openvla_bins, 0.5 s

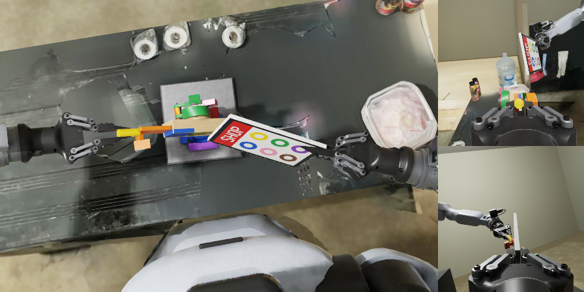R 159 -1 1031, -98 -20 -4, 16 -90 40, 8. L -176 -24 1063, 94 -10 33, 15 98 -12, 15. Camera 1500, 0 -16 -99

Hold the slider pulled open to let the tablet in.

82 135 152 153 154 92 0 128 128 128 128 128 128 0
